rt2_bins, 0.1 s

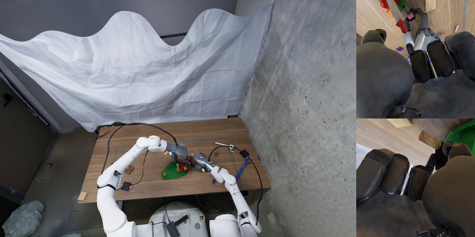R 524 -138 71, 28 34 -90, -90 -23 -37, 15, tips -66 -153 217, -66 -176 218, -31 -144 124, -10 -148 121, 4 -150 111. L 466 -65 241, 7 1 -100, 36 -93 2, 43, tips -55 135 228, -53 188 229, -23 143 133, -4 147 129, 11 154 117. Camera -90 -40 1311, 67 -1 -75, -6 -100 -3

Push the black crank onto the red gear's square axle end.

0 128 129 128 128 128 128 255 128 128 128 128 128 128 128 128 128 128 128 128 128 128 128 128 128 128 128 128 128 132 128 128 128 128 128 128 128 128 128 128 128 128 128 128 128
